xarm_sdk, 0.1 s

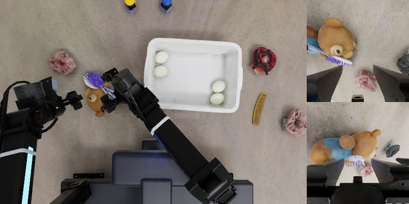R 343 157 112, 6 60 -79, -52 70 49, 62. L 318 303 135, 24 -10 -97, -33 93 -18, 63. Camera 304 16 853, 2 -1 -100, 1 -100 2
right.set_servo_cartesian([343.5, 156.7, 112.2, 148.3, 21.0, -155.8])
right.set_gripper_position(628)
left.set_servo_cartesian([318.2, 302.7, 135.1, -169.6, 10.7, -158.5])
left.set_gripper_position(636)

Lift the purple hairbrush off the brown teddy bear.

right.set_servo_cartesian([344.1, 156.0, 105.2, 148.8, 20.9, -156.2])
right.set_gripper_position(627)
left.set_servo_cartesian([318.1, 302.5, 135.0, -169.5, 10.8, -158.4])
left.set_gripper_position(646)
